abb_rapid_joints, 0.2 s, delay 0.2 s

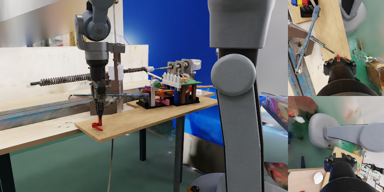R joints -148 15 55 119 -94 27 18, 91 -226 62, 4 66 -75, -2 75 66, 29. L joints 124 51 -39 -98 -18 -3 26, 388 354 56, 0 1 -100, -79 61 1, 14. Camera -71 926 307, 44 -86 -25, -89 -45 0
T_ROB_R: MoveAbsJ [-148.5,15.1,54.9,118.8,-93.8,27.0,18.3], vmax, fine, tool0;
T_ROB_R: g_MoveTo 28.6;
T_ROB_L: MoveAbsJ [124.4,51.4,-38.9,-98.2,-18.2,-3.3,26.3], vmax, fine, tool0;
T_ROB_L: g_MoveTo 13.5;

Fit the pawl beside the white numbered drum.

T_ROB_R: MoveAbsJ [-150.3,21.3,63.8,121.7,-95.7,32.0,12.4], vmax, fine, tool0;
T_ROB_R: g_MoveTo 68.2;
T_ROB_L: MoveAbsJ [121.5,50.7,-38.0,-99.9,-18.6,-3.6,27.4], vmax, fine, tool0;
T_ROB_L: g_MoveTo 0.0;
